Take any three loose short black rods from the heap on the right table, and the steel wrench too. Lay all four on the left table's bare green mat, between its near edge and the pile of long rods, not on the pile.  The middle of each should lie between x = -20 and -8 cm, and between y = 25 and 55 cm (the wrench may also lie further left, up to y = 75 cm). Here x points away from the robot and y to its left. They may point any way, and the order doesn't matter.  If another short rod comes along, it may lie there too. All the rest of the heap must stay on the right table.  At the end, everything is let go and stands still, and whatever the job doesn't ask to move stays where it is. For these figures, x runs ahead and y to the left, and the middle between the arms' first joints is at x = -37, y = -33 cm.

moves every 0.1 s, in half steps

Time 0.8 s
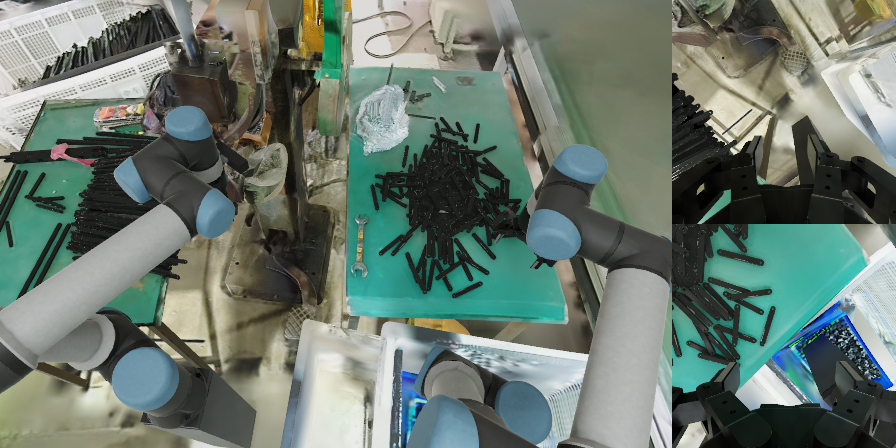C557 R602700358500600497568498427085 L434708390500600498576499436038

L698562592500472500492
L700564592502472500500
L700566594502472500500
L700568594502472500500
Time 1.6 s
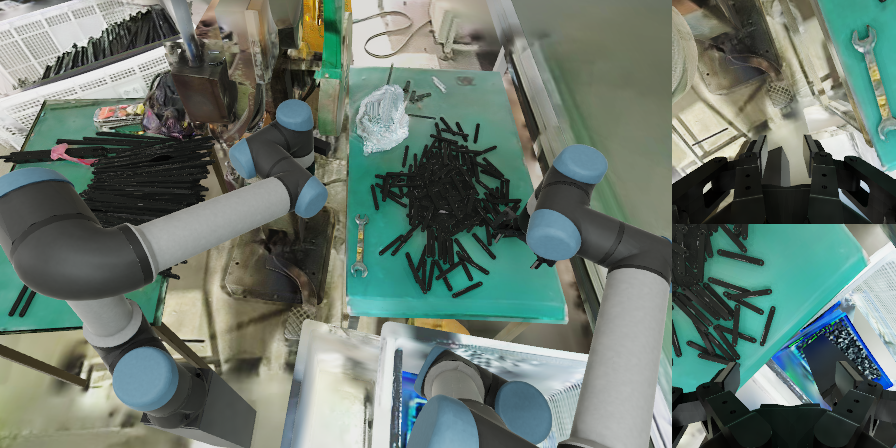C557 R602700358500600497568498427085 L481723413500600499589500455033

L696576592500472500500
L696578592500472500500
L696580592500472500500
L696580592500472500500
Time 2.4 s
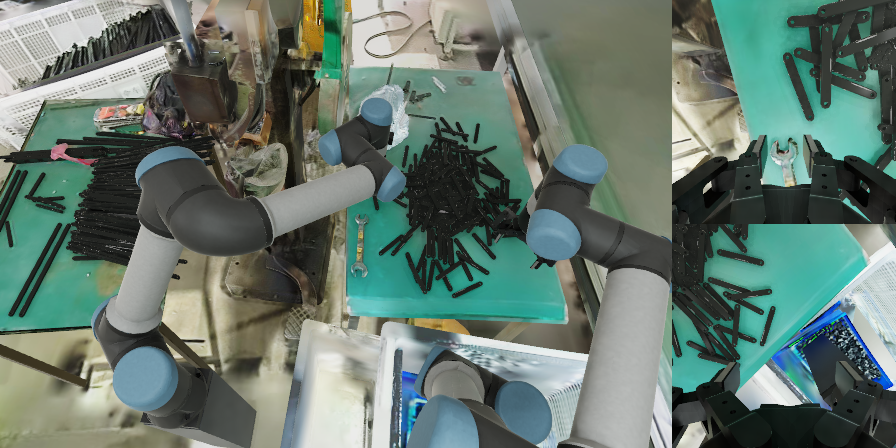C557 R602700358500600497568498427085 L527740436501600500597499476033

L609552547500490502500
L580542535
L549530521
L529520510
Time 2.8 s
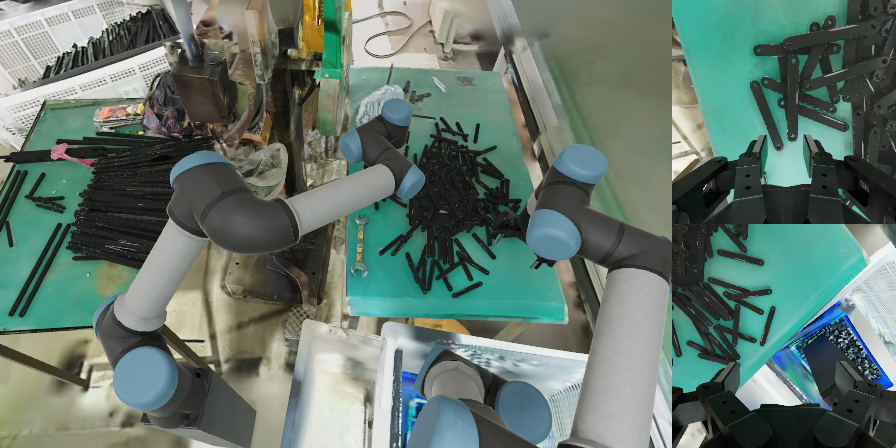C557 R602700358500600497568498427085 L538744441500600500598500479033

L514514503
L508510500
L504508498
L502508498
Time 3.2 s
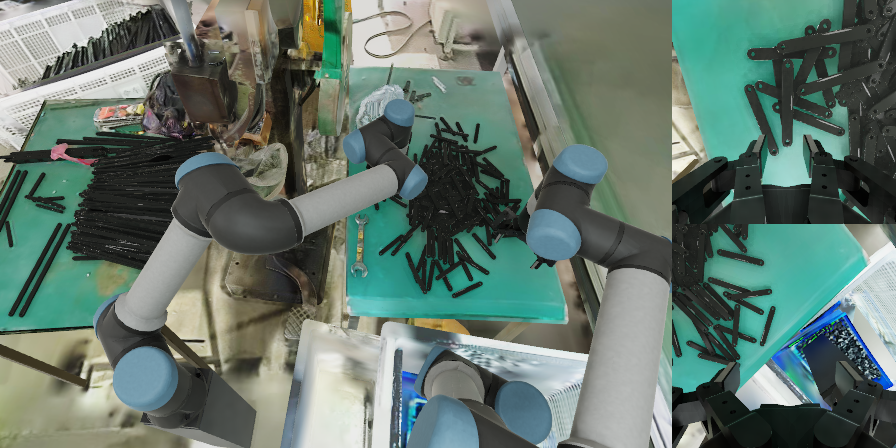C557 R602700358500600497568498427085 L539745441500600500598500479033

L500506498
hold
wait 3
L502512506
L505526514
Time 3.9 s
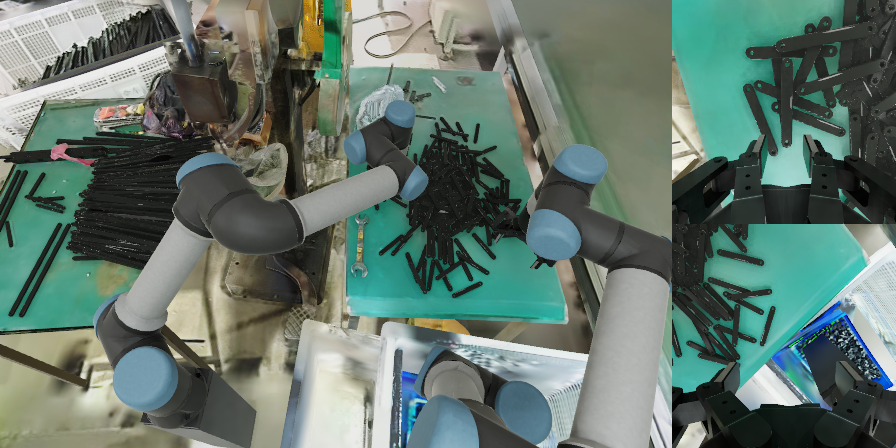C557 R602700358500600497568498427085 L540746441500600500598500479033

L507540516500502500500
L507548516
L505546514
L501542510
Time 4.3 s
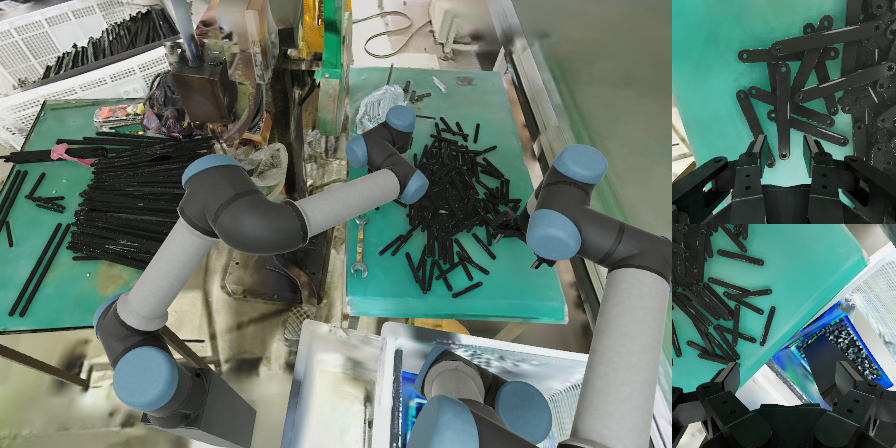C557 R602700358500600497568498427085 L541752442499600500598500478033

L498532508
L498526506
L496518506
L496512504
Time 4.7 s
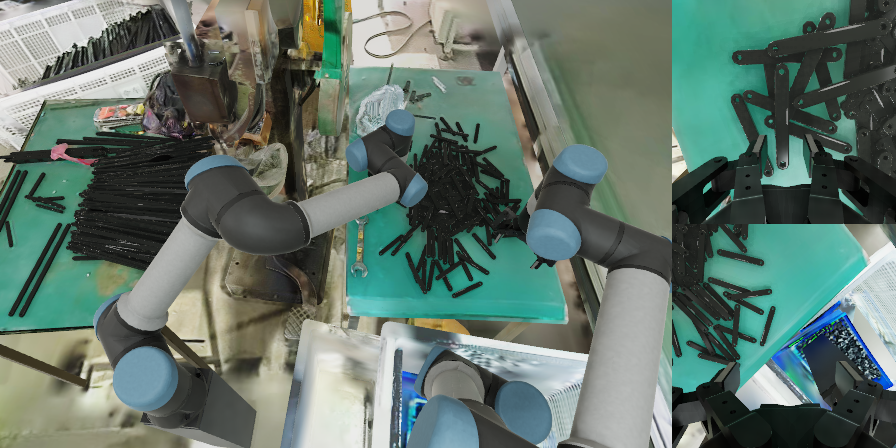C557 R602700358500600497568498427085 L541755443500600500598500478033

L496508504
L496506504
L496504504
L496502504
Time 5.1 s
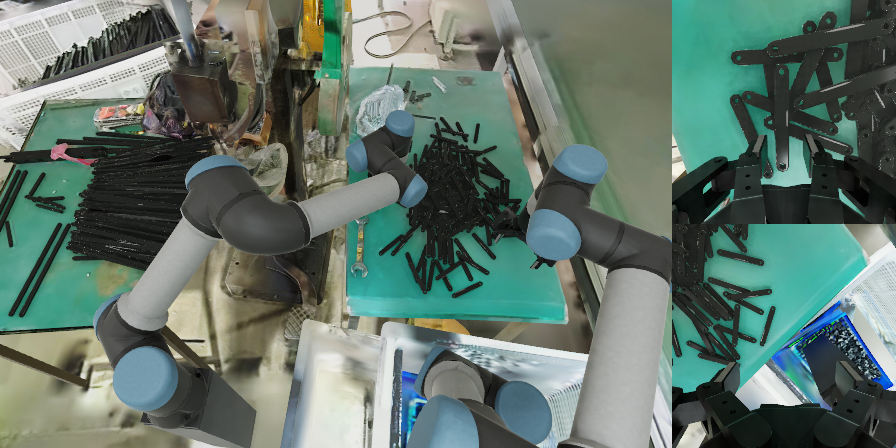C557 R602700358500600497568498427085 L541755443500600500598500478033

L496502504500502500467
L496502502500502500467
L498502502500502500467
hold
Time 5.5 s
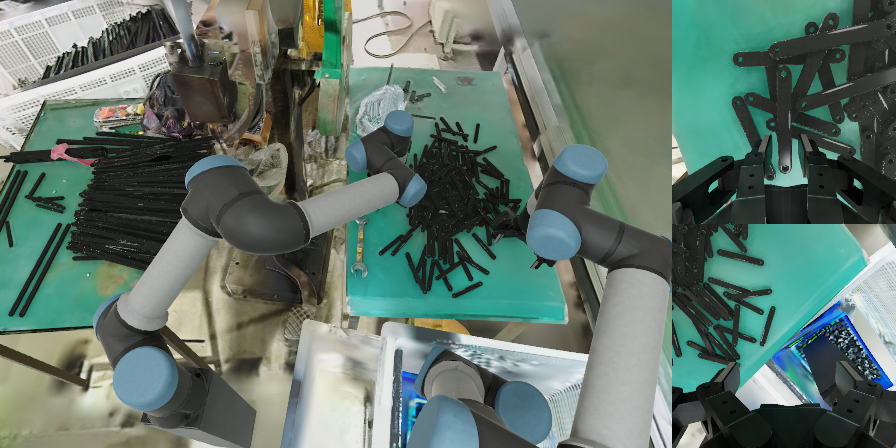C557 R602700358500600497568498427085 L540756443500600500597500478019

L500492500500500500475
L500484500500500500488
L500462500500500500488
L500442500500500498488
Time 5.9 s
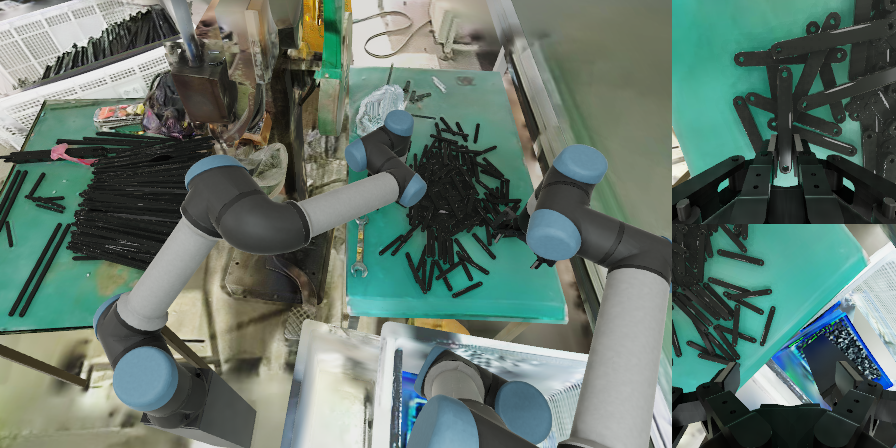C557 R602700358500600497568498427085 L540755443499600499597501477013

L502428500
L502420500
L504428500
L504436500
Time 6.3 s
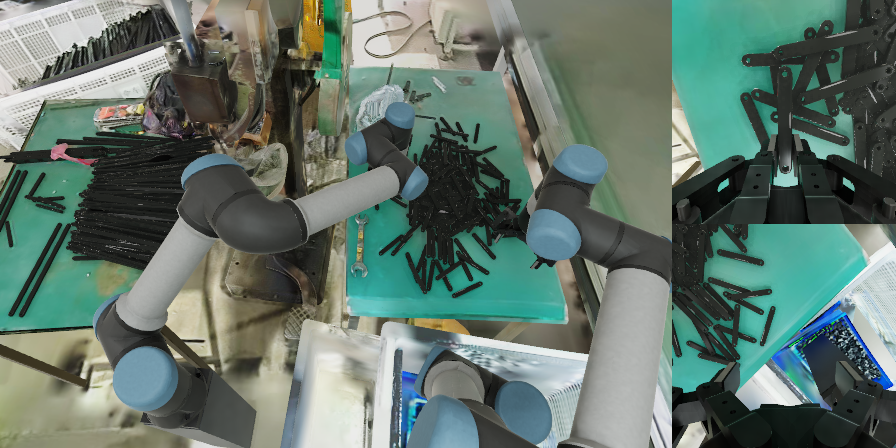C557 R602700358500600497568498427085 L540750443499600499597500477013

L504450500
L504462500
L504470500
L504476500
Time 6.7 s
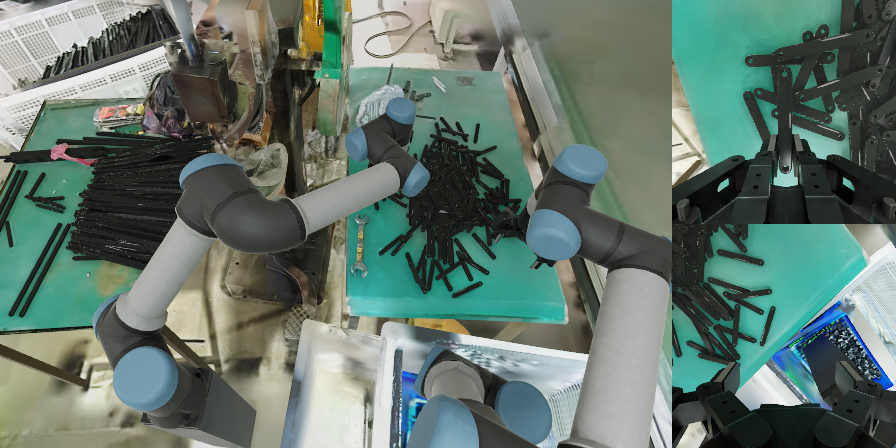C557 R602700358500600497568498427085 L540746443500600499597500477013

L504480500
L504486500
L502492500
hold
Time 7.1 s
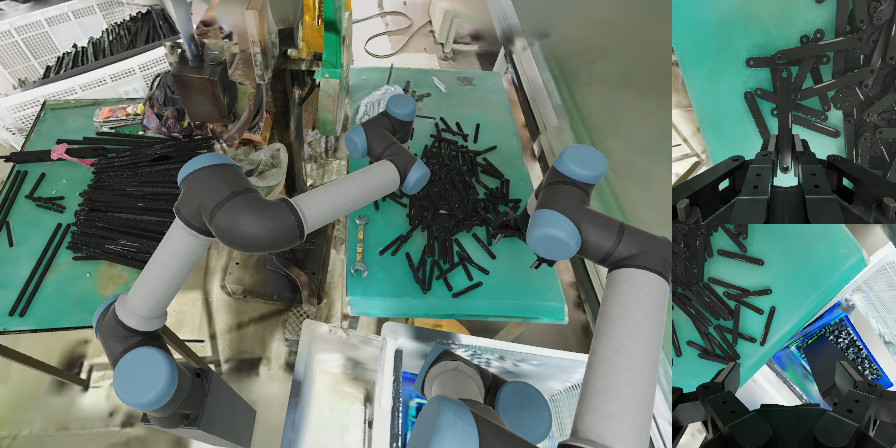C557 R602700358500600497568498427085 L540743443501600500597499477013

hold
L500504500
L500506500
L500506500
L500506500
L500504500
L500504500
L500504500
L500504500
L473504486
L444502473
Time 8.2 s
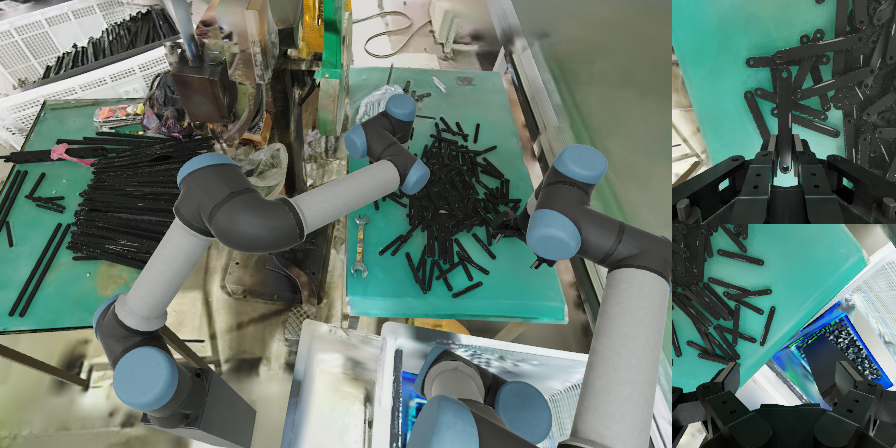C557 R602700358500600497568498427085 L540743443500600500597499477013

L397496452500496502490
L358490436
L327484424500490500490
L309484415502484500490
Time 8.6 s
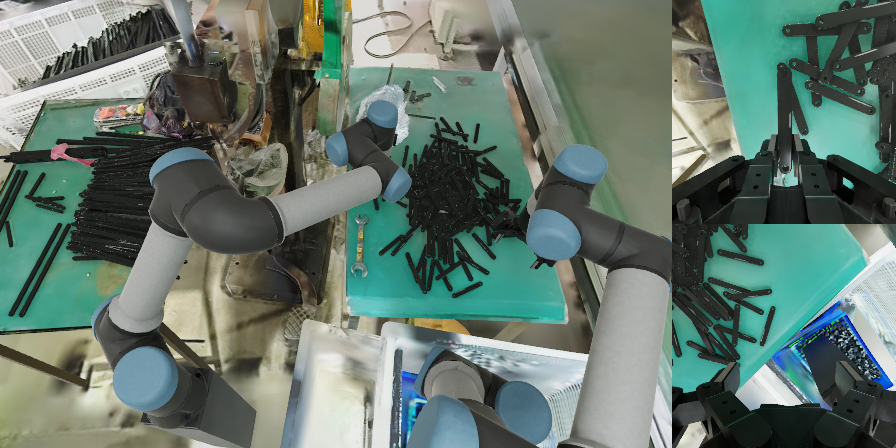C557 R602700358500600497568498427085 L525743436500600499598500479013

L298484410502478500490
L294484408502474500490
L290484407500470500490
L290486407500466498490
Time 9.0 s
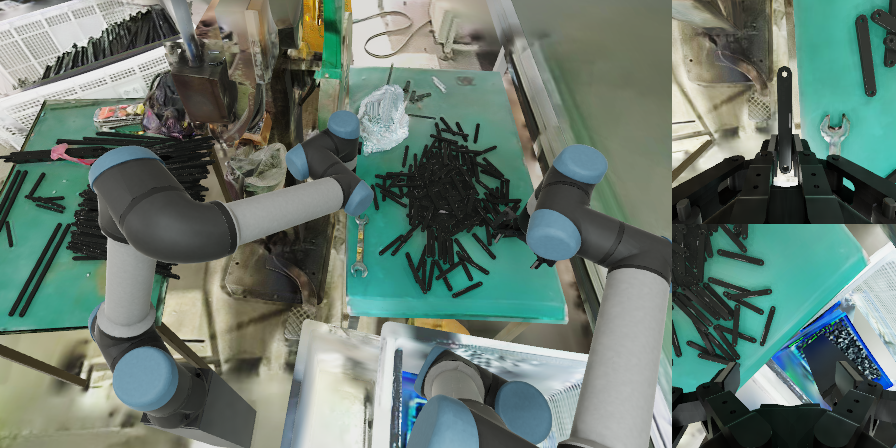C557 R602700358500600497568498427085 L504742427500600500599500487013

L290486405500464498490
L290488405500462498490
L290490405502462500490
L290492405502460500490
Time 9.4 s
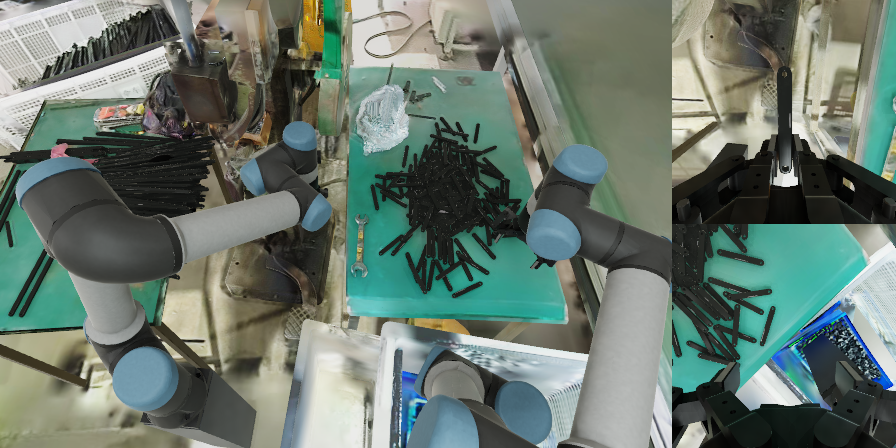C557 R602700358500600497568498427085 L476740414500600500600500504013

L292494404502460500490
L292494404500460500490
L292496404500460500490
L292498404500462500490
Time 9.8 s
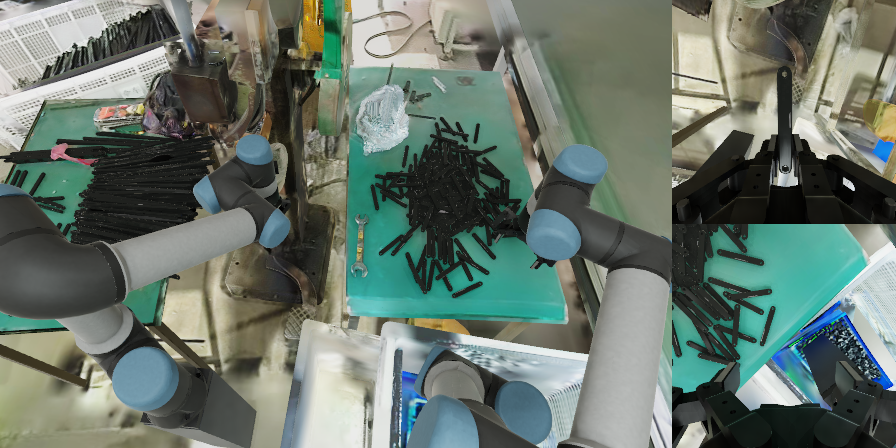C557 R602700358500600497568498427085 L452740403500600500598500521013

L292500402500462500490
L292502402500462500490
L292504402500462500490
L292508402500460500490
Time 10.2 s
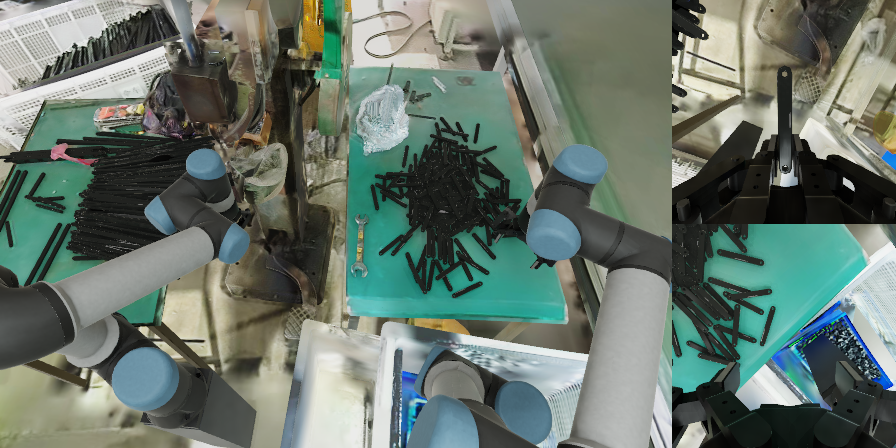C557 R602700358500600497568498427085 L427740392500600500593500536013

L292510402500460500490
L292512400500460500490
L294516400500462500490
L294516400500464500490
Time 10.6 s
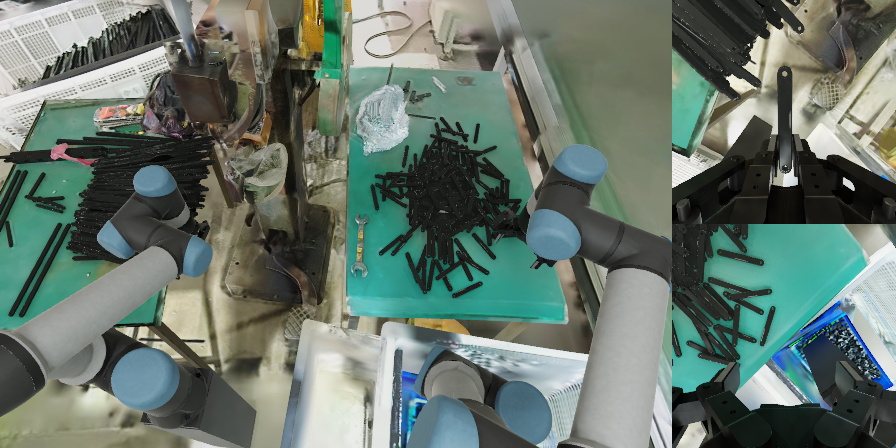C557 R602700358500600497568498427085 L402741381500600500586500551013

L296524400500468500490
L296532400500472500490
L304552404500478500490
L310570405502482500490
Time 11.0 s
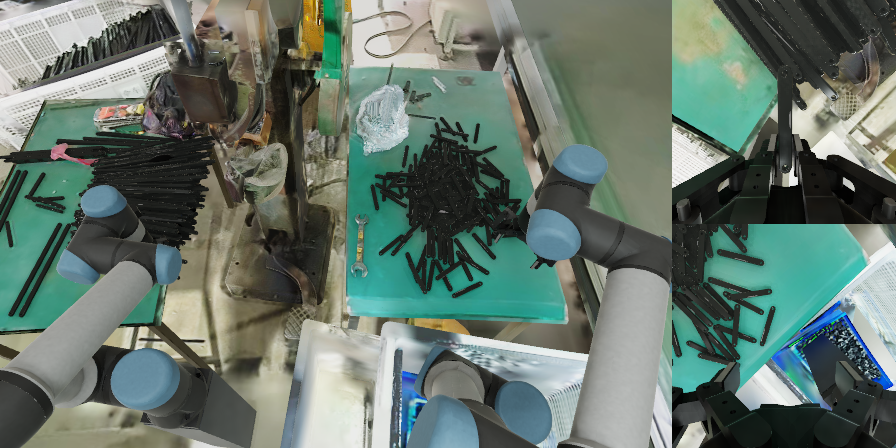C557 R602700358500600497568498427085 L377745370500600500579500561013

L337600420502488500490
L364626430500492500490
L405632450
L438630464
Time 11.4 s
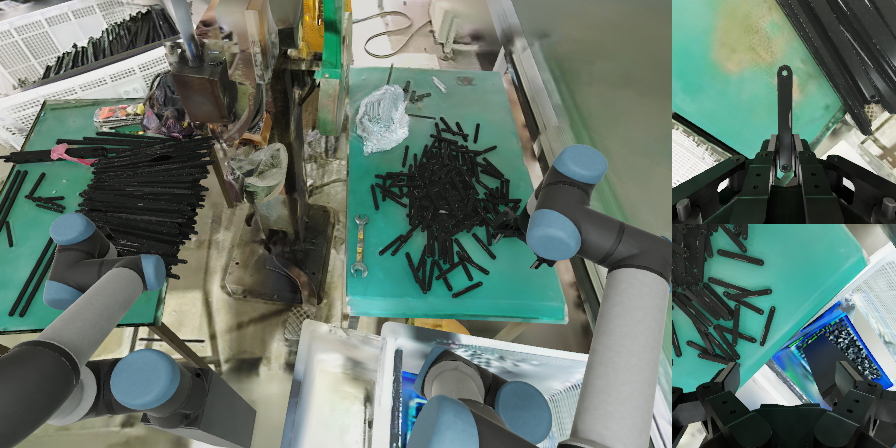C557 R602700358500600497568498427085 L360758362500600500577500564013

L466608476
L483588485
L491564491
L496546492
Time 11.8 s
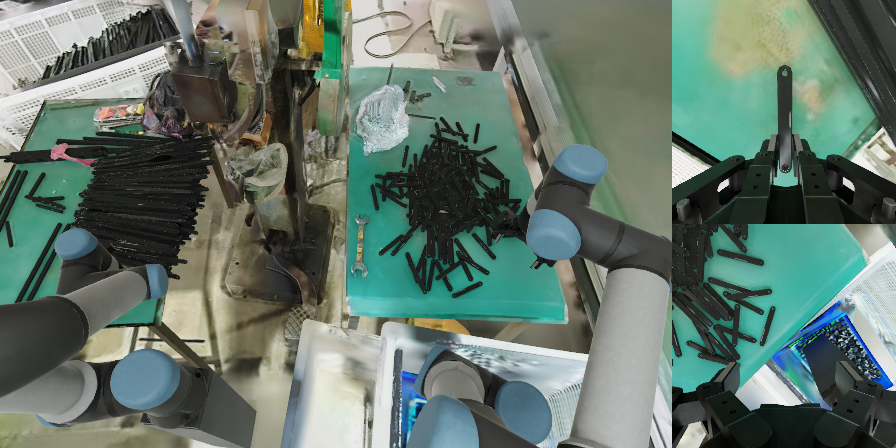C557 R602700358500600497568498427085 L357769360500600500577500564013

L498530494
L498518494
L500510496500500500514
L500506496500500500514
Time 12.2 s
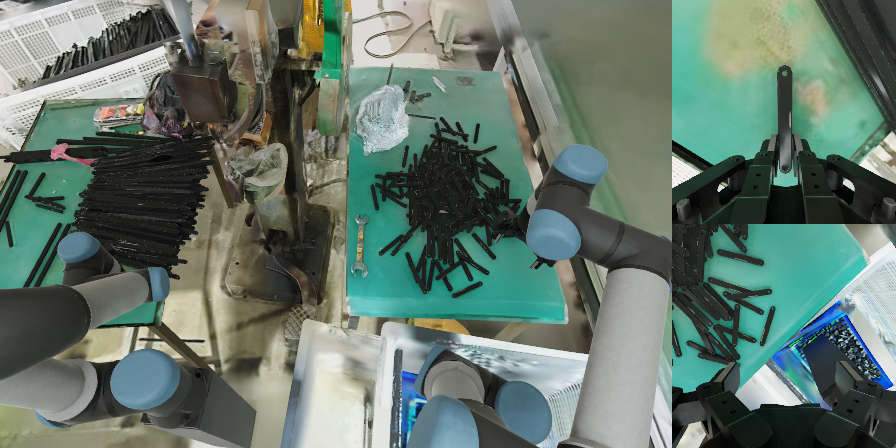C557 R602700358500600497568498427085 L357772360500600500577500564013

L500504496500500500514
L500502496500500500514
L500502496500500500513
hold
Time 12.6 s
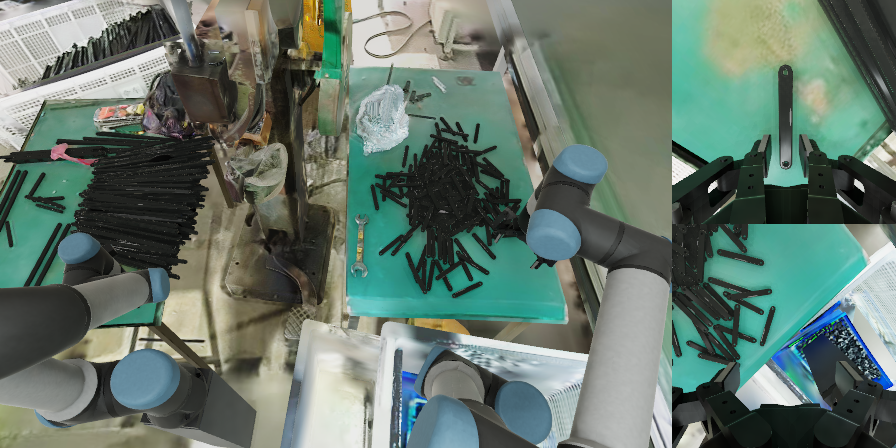C557 R602700358500600497568498427085 L357772360500600500577500564026

hold
hold
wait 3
L500468502
L500438502
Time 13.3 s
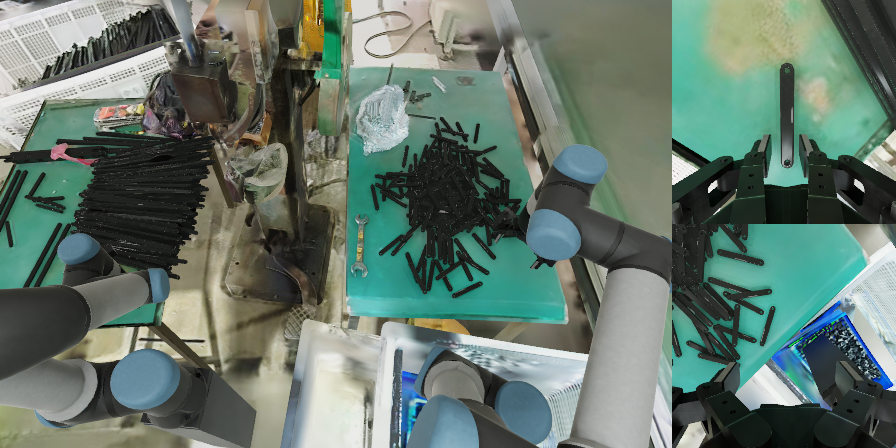C557 R602700358500600497568498427085 L357772359500600500577500564026

L519396509
L537362518
L578356535500502500507
L615358549500504500507
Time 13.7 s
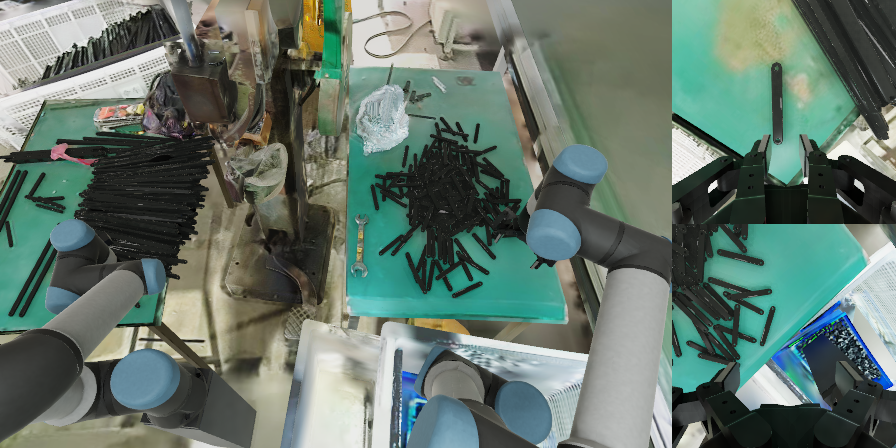C557 R602700358500600497568498427085 L361758361500600500577500564026

L652380563500508500507
L677404573502510500507
L695430578502514500500
L705450584502516500500
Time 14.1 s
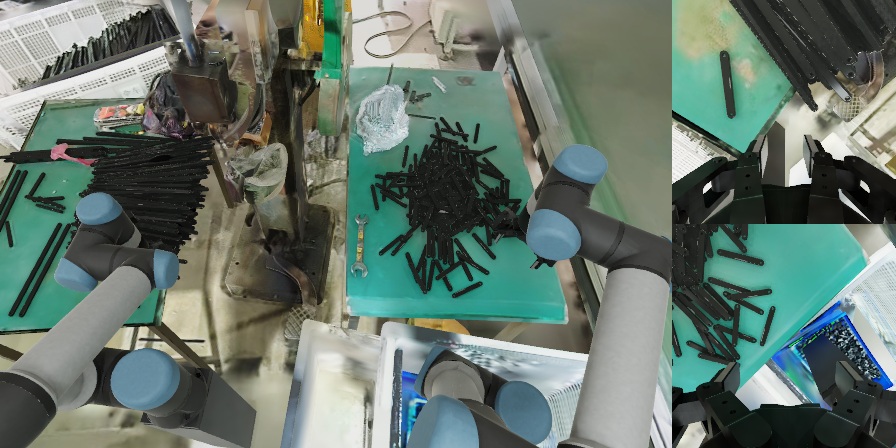C557 R602700358500600497568498427085 L380746370500600500579500561033

L712464585502518500500
L714474585500522500500
L716480585500522500500
L718486587500524500500
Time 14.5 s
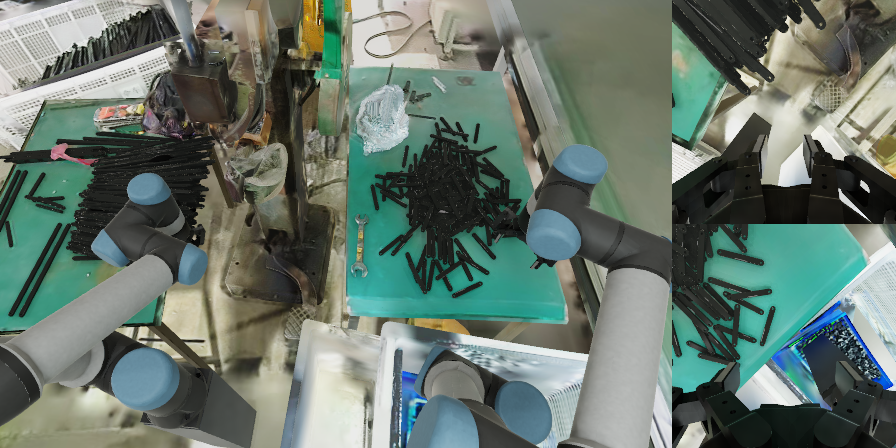C557 R602700358500600497568498427085 L405743380500600500584500554033

L720490587500524500500
L720492587500524500500
L720496587500524500500
L720498589500524500500
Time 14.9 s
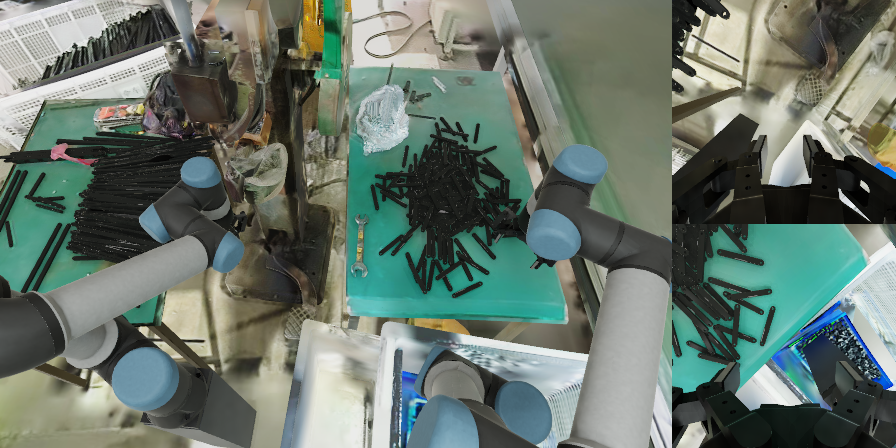C557 R602700358500600497568498427085 L427742389500600500588500547033

L720500589500524498500
L722502589500524498500
L722504587500524498500
L722506587500524500500
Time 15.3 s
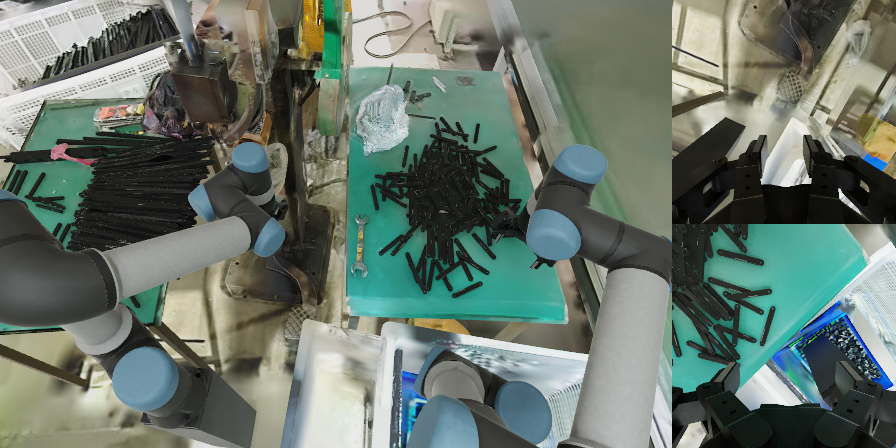C557 R602700358500600497568498427085 L456742401500600500593500537033

L722506587500524500500
L720508585500524500500
L720510585500524500500
L718512585500526500500
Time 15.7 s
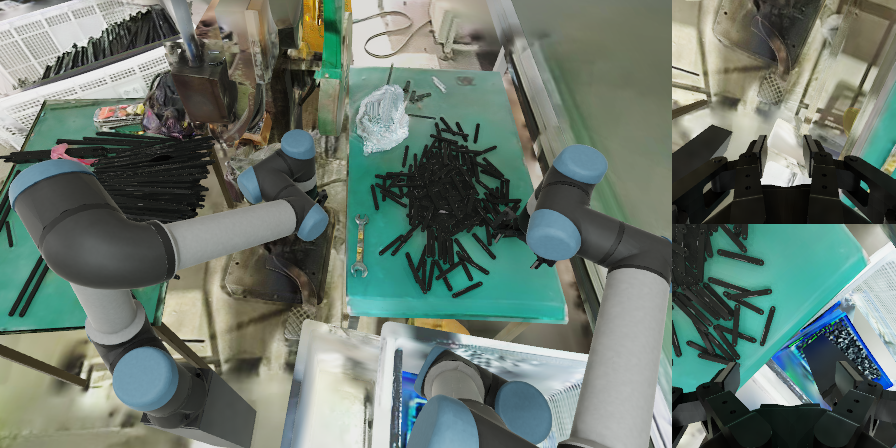C557 R602700358500600497568498427085 L482742412500600500596500528033

L718514585500524500500
L718516585500524500500
L716516585500522500500
L715518583500518500500
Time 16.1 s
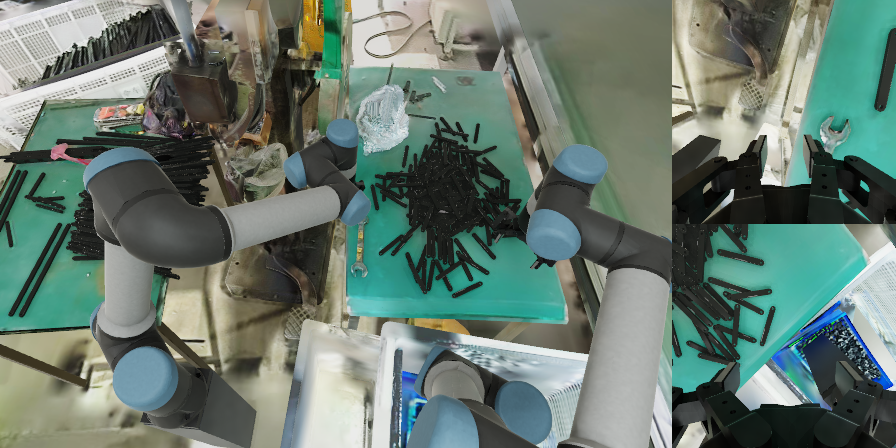C557 R602700358500600497568498427085 L507744423500600500598500518033

L691516573500516500500
L668516562500512500500
L627512546500508500500
L594510532
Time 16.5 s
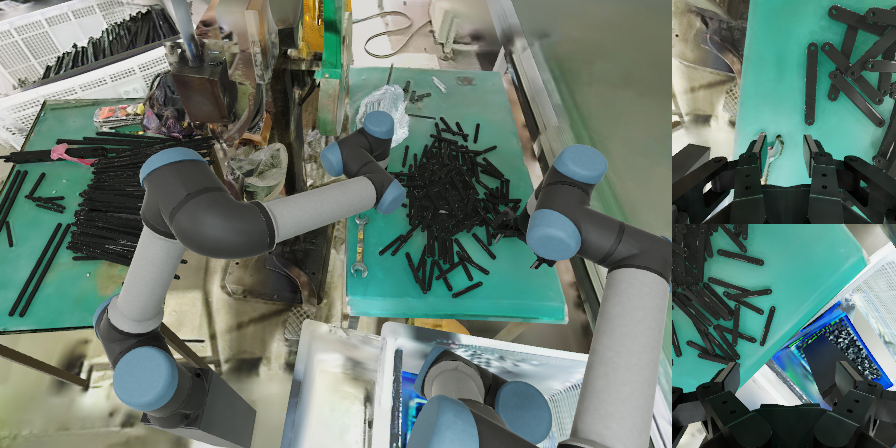C557 R602700358500600497568498427085 L528745431500600500599500513033

L561508520
L537506510
L522504503
L514504499
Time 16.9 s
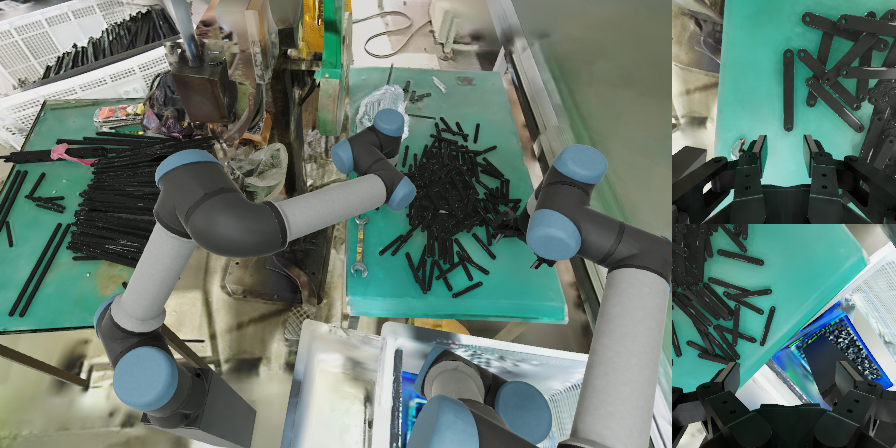C557 R602700358500600497568498427085 L533746433500600500599500512033

L510502497
L508502498
L506502498
L504502498
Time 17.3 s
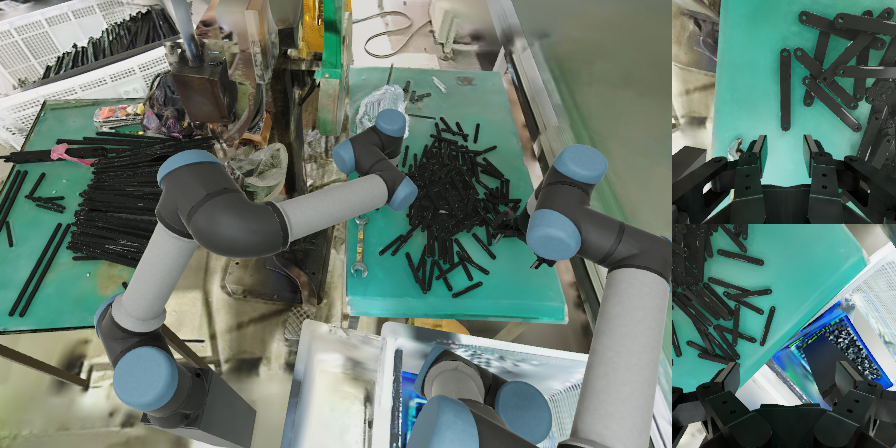C557 R602700358500600497568498427085 L534746433500600500599500512033

hold
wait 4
L496518508
L497538514
L497560516
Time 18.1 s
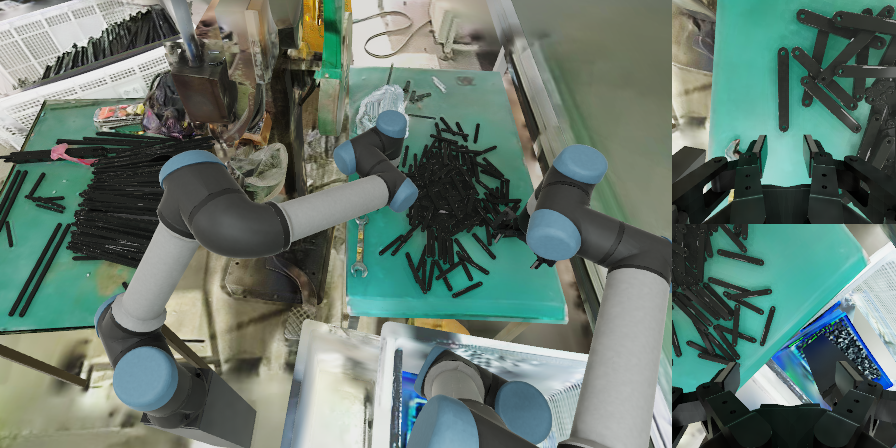C557 R602700358500600497568498427085 L534748433500600500599500512033

L495578516
L495574512
L494568508
L494554504
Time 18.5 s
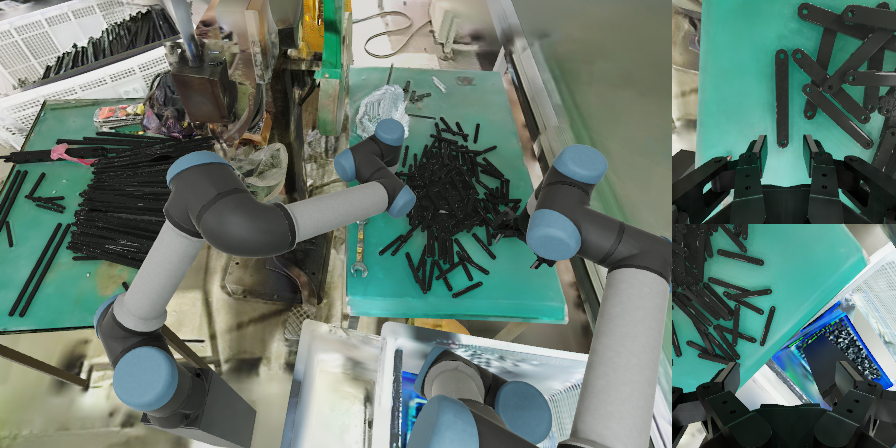C557 R602700358500600497568498427085 L534755435500600500599500512033

L494540504
L494528502
L494518502
L494512502
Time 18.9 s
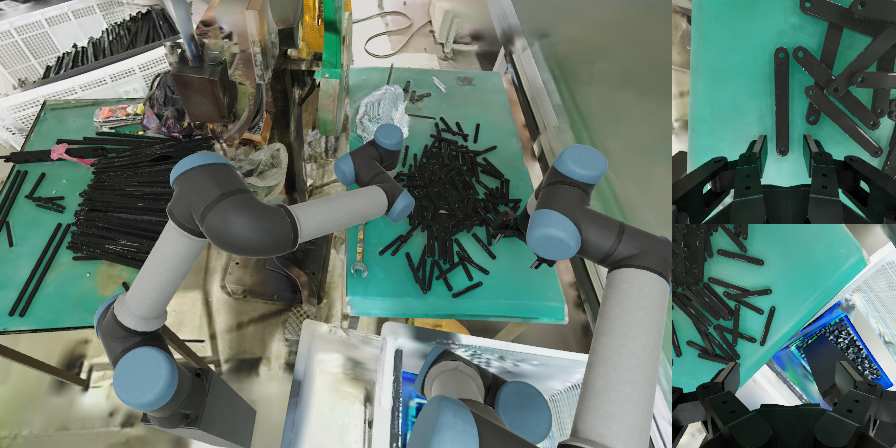C557 R602700358500600497568498427085 L534760435500600500599500512033

L494508502
L494504502
L496504502
L496502502500500500467
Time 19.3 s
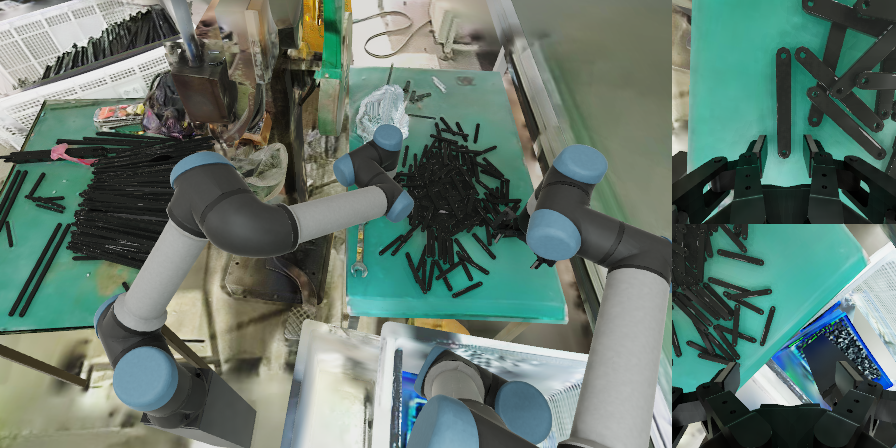C557 R602700358500600497568498427085 L534760435500600500599500512033

L498502502500500500467
L498500502500500500467
L500500500
L500492500500500500475
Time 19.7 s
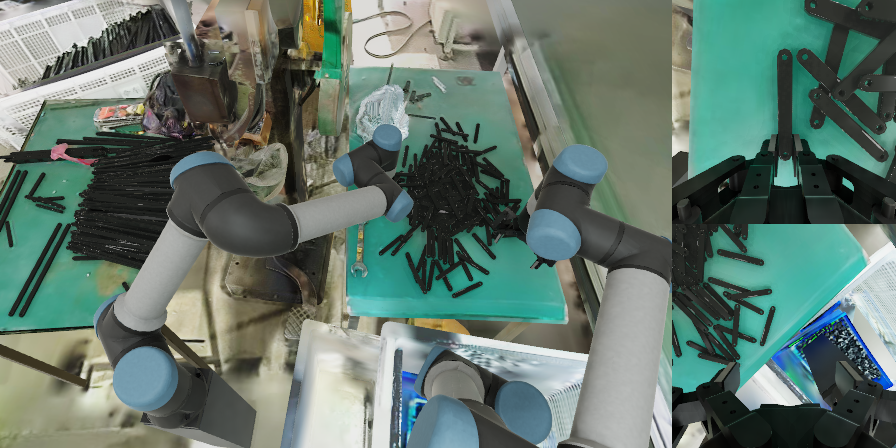C557 R602700358500600497568498427085 L533761435500600500599500512012

L502482500500500500488
L502462500500500500488
L502442500500500500488
L502428500
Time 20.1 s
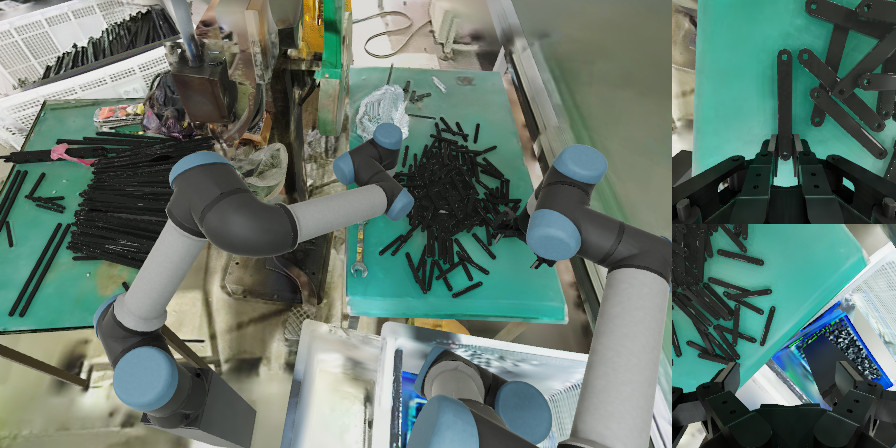C557 R602700358500600497568498427085 L533759435499600499599501512012

L504420500
L504428500
L504438502
L504452502
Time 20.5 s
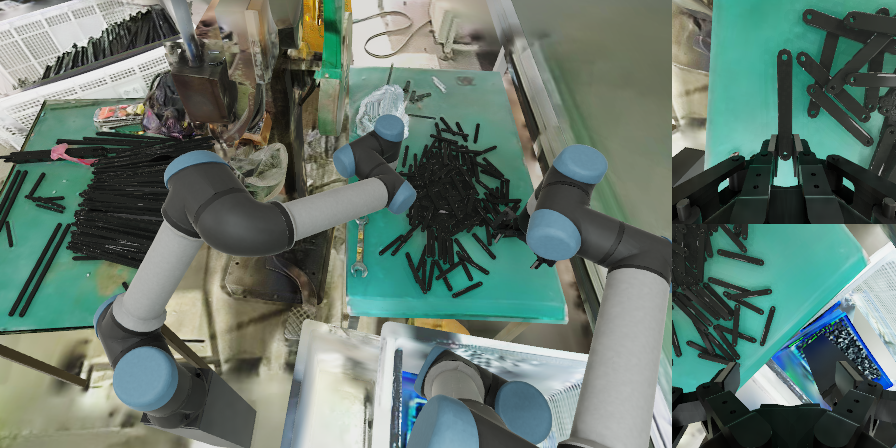C557 R602700358500600497568498427085 L533752435499600499599501512012

L504464502
L504472502
L504478502
L504482500
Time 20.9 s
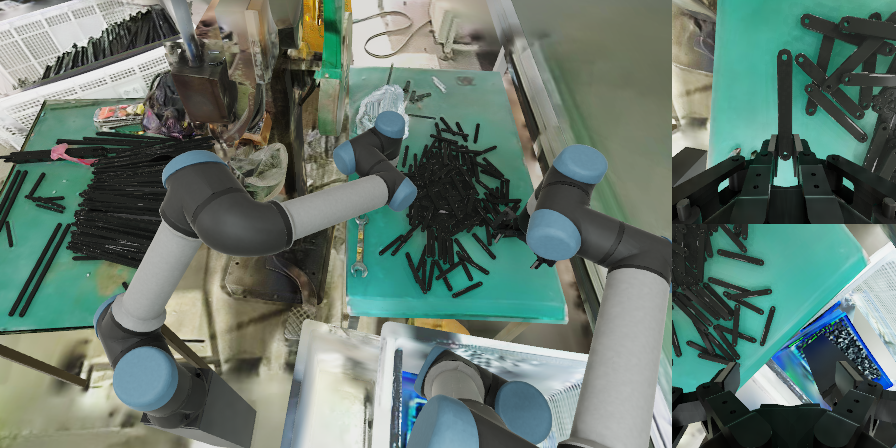C557 R602700358500600497568498427085 L533750435499600499599501512012

L502486500
L502492500
hold
hold
